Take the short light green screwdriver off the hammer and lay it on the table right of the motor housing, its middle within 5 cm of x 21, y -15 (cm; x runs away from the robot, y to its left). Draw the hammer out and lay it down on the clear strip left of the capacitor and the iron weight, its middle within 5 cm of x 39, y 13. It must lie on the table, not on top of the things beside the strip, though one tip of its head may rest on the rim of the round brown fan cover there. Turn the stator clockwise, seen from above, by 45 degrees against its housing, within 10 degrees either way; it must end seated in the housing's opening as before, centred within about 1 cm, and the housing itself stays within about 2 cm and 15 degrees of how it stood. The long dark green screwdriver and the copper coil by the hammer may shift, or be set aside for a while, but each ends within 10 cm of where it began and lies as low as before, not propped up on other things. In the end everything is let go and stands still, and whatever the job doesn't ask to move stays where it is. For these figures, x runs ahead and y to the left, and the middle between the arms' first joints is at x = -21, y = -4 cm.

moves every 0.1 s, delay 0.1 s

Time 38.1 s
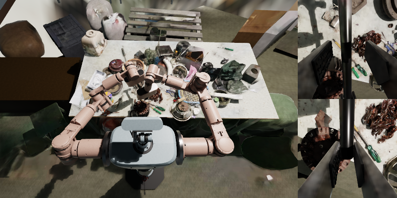C562 R496778399493599513590500544018e570700377 L483774427514597519589479540046e418721377

R500497500e498503500
R500497500e498504500
R499498500
R500498500
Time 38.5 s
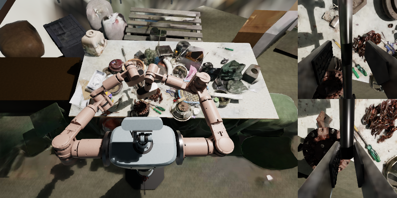C562 R496777399493599513590500544018e570700377 L483774427514597519589479540046e419722376

R500498500
R500497500
R500497500
R500497500
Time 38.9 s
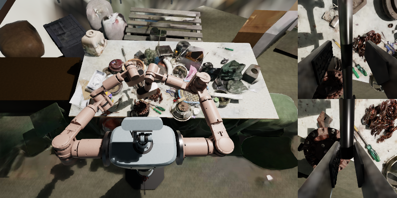C562 R496776399493599513590500544018e570700377 L483774427514597519589479540046e419722376

R500497500
R500497500
R500498500
R500498500
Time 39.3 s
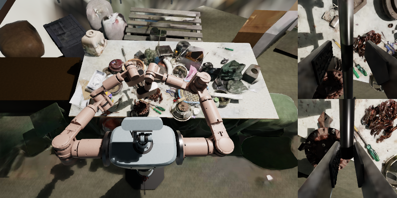C562 R496775399493599513590500544018e570699377 L483774427514597519589479540046e419722376

R500498500
R500498500 L500500500500500500460
L500500500500499500460
L500500500500499500479
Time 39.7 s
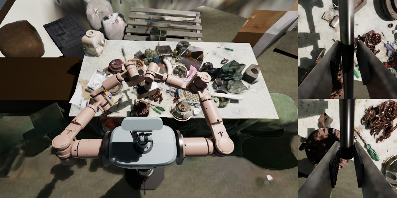C562 R496774399493599513590500544018e570699377 L483774427514597519589479541020e419722376

L500500500500501500483
L500500500500501500483
L500500500500501500483
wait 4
R500500500500500500522
R500500500500500500522
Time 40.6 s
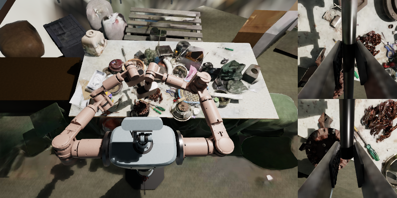C562 R496774399493599513590500544021e570699377 L483774427514597519589479541018e419722376

R500500500500501500514
hold
hold
hold
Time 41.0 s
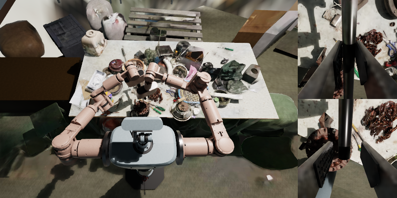C562 R496774399493599513589500545039e570698377 L483775426514597518589480540017e419723376

R502494498
R502487496
R507476494
R512470492
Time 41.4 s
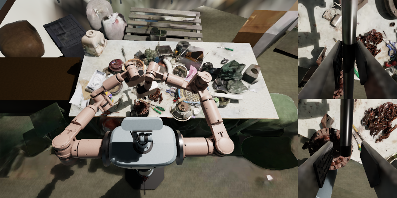C562 R496770398493599514589500545039e571696377 L483775426514597518589480540017e419723376

R517470493
R521473494
R518480496
R513485497
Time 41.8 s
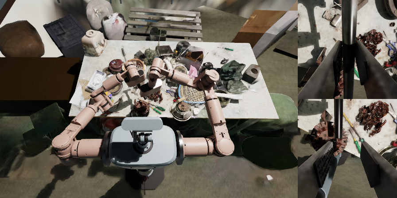C562 R503759395493599514589500545039e576690377 L483775426514597518589480540017e419723376

R507493499
R502498500
hold
hold
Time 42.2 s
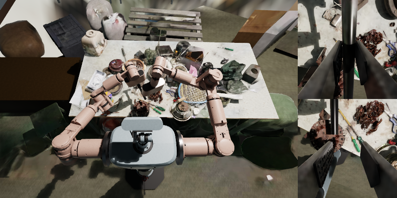C562 R505757395493599514590500545039e579688377 L483775426514597518589480540017e419723376

L498502502e498501500
L491506506500504500490e493502501
L482510511499508501490e486503503
L472515516498509501490e481503503
L466517520499511500490e476504504
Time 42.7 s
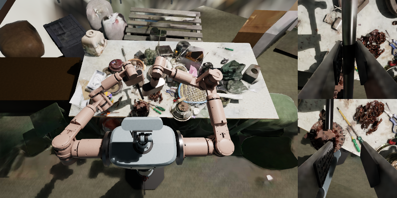C562 R505757395493599514590500544039e579688377 L479777429515598516593480532017e415724377

L461519522499512500490e472505503
L458520521499512500490e472504503
L458518520500512499490e472504502
L460516519501511499490e473503501
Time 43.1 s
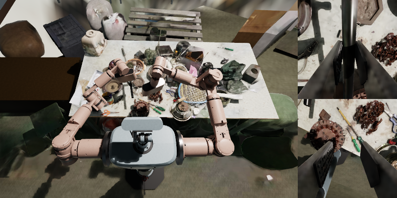C562 R505757395493599514590500544039e579688377 L463785438517598512597481514017e405725378

L465514516500509499490e477502500
L472510511500506499490e483501500
L483506507500503499490e489501500
L493502503e495501500
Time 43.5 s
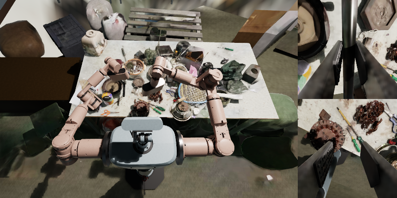C562 R505757395493599514590500544039e579688377 L451789443520597511598480503017e397726378

hold
hold
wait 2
L501506500
L501512500
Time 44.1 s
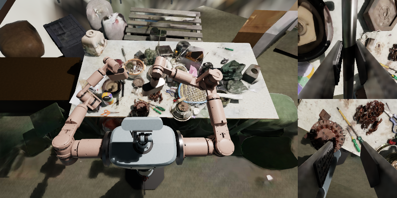C562 R505757395493599514590500544039e579688377 L448790444520597511598479502017e396726378

L501512499
L500513499
L500514500
L501515500
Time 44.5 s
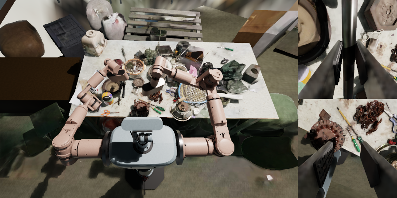C562 R505757395493599514590500544039e579688377 L449795444521597510598479502017e396729377

L501515500
L501516499
L501512499
L502511499500501500490
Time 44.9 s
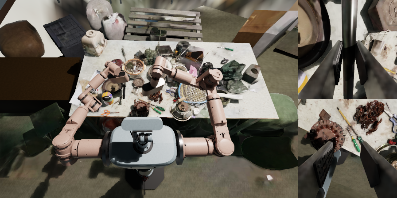C562 R505757395493599514590500544039e579688377 L450800444521597510598479502017e396731376

L502513500500502500490
L502515500500502500490
L503515500500502500490
L503515499
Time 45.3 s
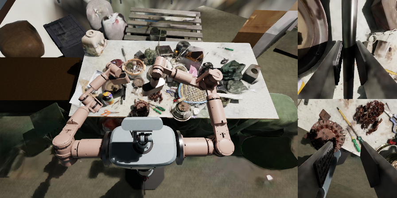C562 R505757395493599514590500544039e579688377 L450806444521597510598479499017e397734376

L503515499500502501490
L502510499
L502510500500502500490
L503513500500503500490
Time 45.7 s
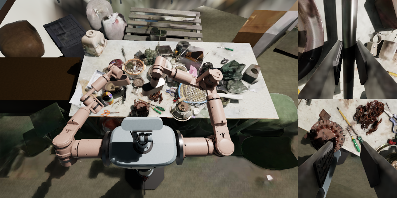C562 R505757395493599514590500544039e579688377 L452811444521597510598479496017e399735375

L504515499500503500490
L503512499
L502510500
L501510500
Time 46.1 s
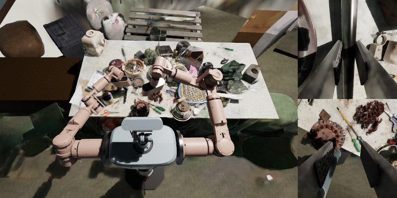C562 R505757395493599514590500544039e579688377 L452816444521597509598479493017e401736375

L501506499500501500514
L500502499500501500514
L500500500500500500510
hold
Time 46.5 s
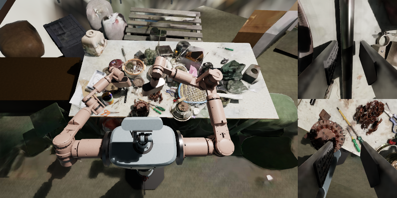C562 R505757395493599514590500544039e579688377 L453818444522597509598479492030e401737375

hold
hold
L497491499
L495482498
L494466495499498501500
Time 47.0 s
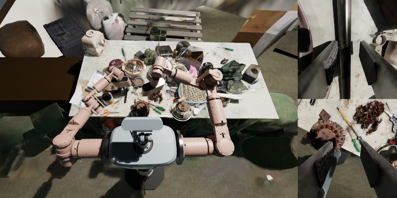C562 R505757395493599514590500544039e579688377 L453815444522597509597479492030e401736375

L492455492499497502500
L493448489499495503500
L492446486498493505500
L494448486498493505500
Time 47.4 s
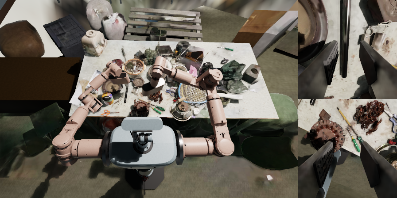C562 R505757395493599514590500544039e579688377 L450797439517598508598483499030e397731377

L495450488498493505500
L497463491499495503500
L499473493500497502500e508491501
L499487497e506498500
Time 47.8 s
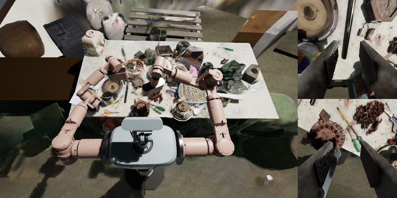C562 R505757395493599514590500544039e579688377 L448779435511599507599489509030e397722379

L501496499
hold
hold
R502503501499499499500e500502500
R506514504499496498500e503509502
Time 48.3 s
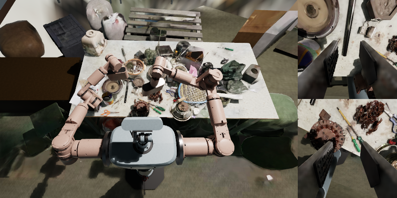C562 R505757395493599514590500544039e579689377 L448777434510599507599490509030e398722379

R510528507498492498500e507518504
R515541508496488497500e510527505
R521551508495485496500e512533505
R524559506495483495500e513537504
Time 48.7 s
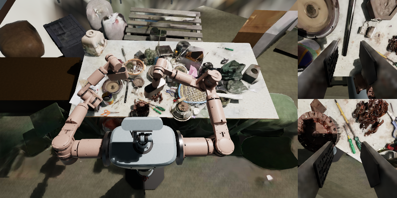C562 R510768398495599510581498558039e582696379 L448777434510599507599489509030e398722379

R527563502495483495500e513538503
R528563498494483495500e514538501
R528559495494483495500e512536499
R524552493495486496500e511531498
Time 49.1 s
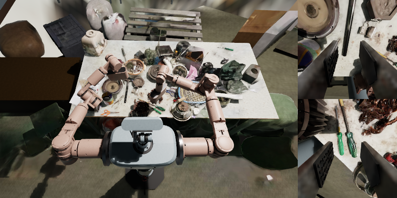C562 R520792399501600502563498578039e587710380 L448777434510599507599489509030e398722379

R519540493496489497500e509524498
R512524495497493498500e506515498
R505510498e503506499
R501503499
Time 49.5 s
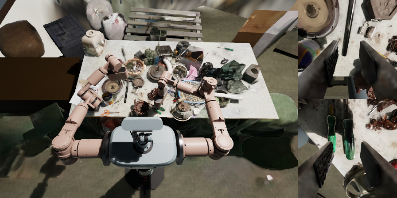C562 R527806397505600497551500586039e590719379 L448777434510599507599489509030e398722379

hold
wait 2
R503505500500499500500
R505511500500498500500
R505513500500497500500
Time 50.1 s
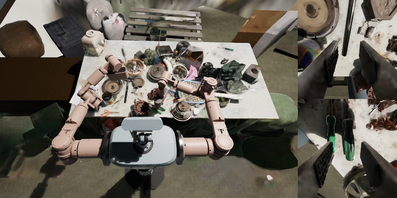C562 R528807397505600497551500586039e590720379 L448777434510599507599489509030e398722379

R504513500500498500494
R504514500500498500494
R504515500
R503515500500498500500
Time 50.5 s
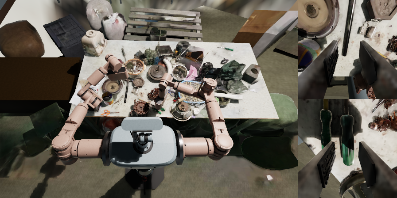C562 R529813397505600498547500588033e592723378 L448777434510599507599489509030e398722379

R502509500
R501509499
R500512500
R501511500
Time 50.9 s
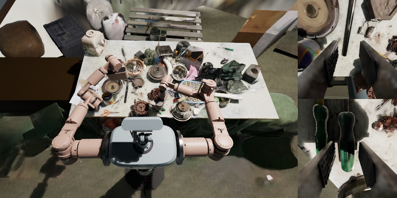C562 R530817397505600498546500589033e592725378 L448777434510599507599489509030e398722379

R500505500500500500468
R500501500500500500468
R500500500500500500480
R500500500500500500480
